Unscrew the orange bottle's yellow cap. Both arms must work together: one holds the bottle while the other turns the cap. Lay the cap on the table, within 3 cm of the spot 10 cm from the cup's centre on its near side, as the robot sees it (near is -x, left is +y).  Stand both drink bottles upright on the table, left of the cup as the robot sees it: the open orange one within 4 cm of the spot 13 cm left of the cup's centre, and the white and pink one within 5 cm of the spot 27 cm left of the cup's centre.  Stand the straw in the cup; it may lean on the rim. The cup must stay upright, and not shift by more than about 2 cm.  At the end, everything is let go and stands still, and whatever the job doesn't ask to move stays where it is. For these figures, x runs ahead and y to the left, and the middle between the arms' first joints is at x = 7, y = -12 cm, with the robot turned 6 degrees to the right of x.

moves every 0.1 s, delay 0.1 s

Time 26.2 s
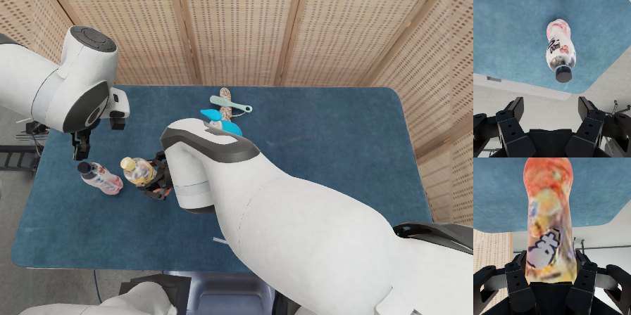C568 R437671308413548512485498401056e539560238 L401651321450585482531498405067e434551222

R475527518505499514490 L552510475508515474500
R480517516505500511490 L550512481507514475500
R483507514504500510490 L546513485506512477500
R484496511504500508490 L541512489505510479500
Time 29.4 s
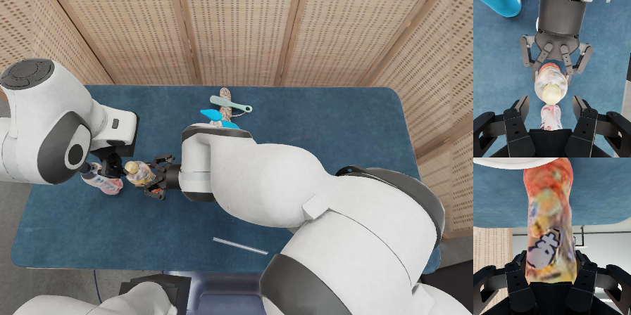C568 R429688313407535513486500401056e533572255 L432656313500600500499500400057e424555200

hold
L500505501
L499509501
L499518500
L498526499
L498528498
L497525498
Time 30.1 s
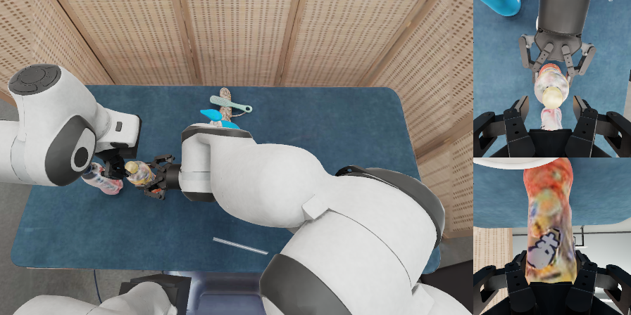C568 R429688313407535513486500401056e533572255 L432660313500600500499500400057e425554202

L497518499
L497511500
L497506500
L497504500
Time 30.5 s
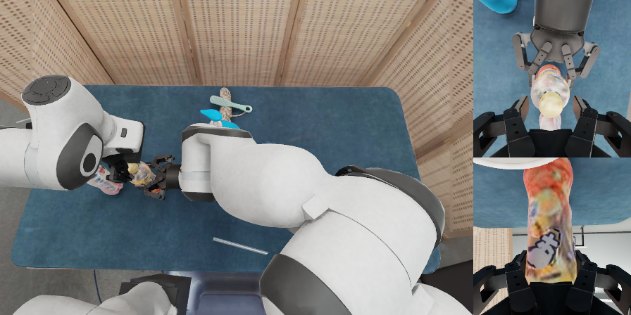C568 R429688313407535513486500401056e533572255 L432666313501600499499499400057e425554205

L497503500
L497503500
L497503500501500501460
L497503500501500501460
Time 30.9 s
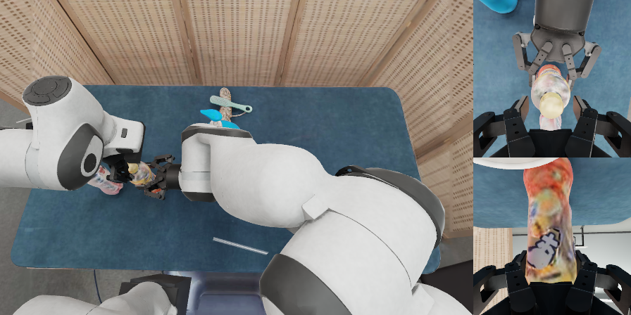C568 R429688313407535513486500401056e533572255 L432666313501600499499499400055e425553205

L497502499500500501460
L497502499500500501460
L497501500500500501464
L497501500500500501472
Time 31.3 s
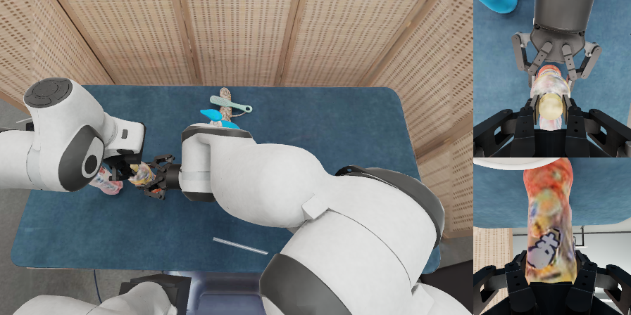C568 R429688313407535513486500401056e533572255 L432666313501600500499500400029e425553205

L497500500500477501472
L497500500500454501472
L498499500500435501490
R502499500 L499499500500426501490
